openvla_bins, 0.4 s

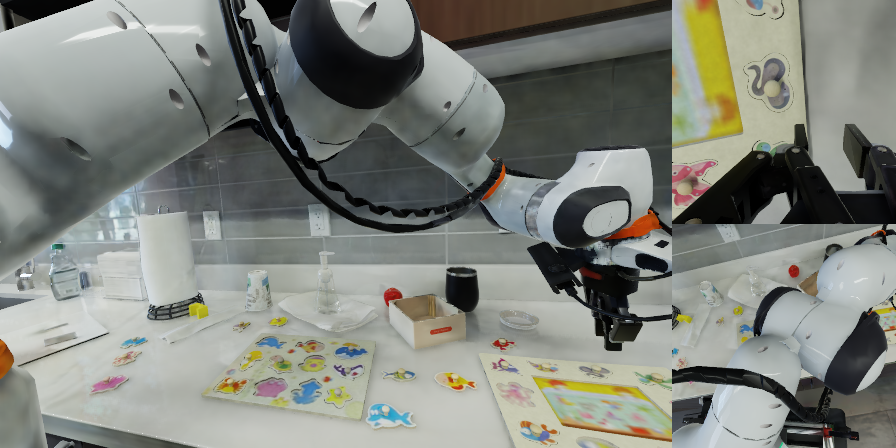R 493 206 495, 26 93 27, 35 -35 87, 29. Camera 352, -7 -99 -11

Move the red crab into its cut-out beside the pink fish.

95 127 155 118 131 141 89
